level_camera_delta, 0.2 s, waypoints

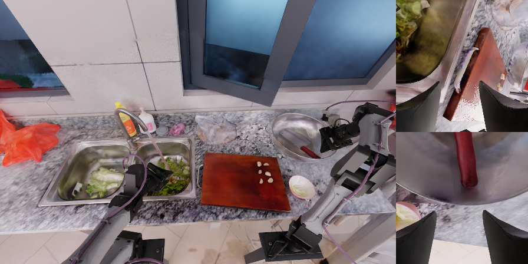R 607 635 457, -11 94 32, 97 4 24, 59. L -143 694 348, 32 55 77, 48 -80 37, 49. Camera 802, -1 75 67, 100 1 0

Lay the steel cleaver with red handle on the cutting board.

R500540540509483500499 L500501500500500500501
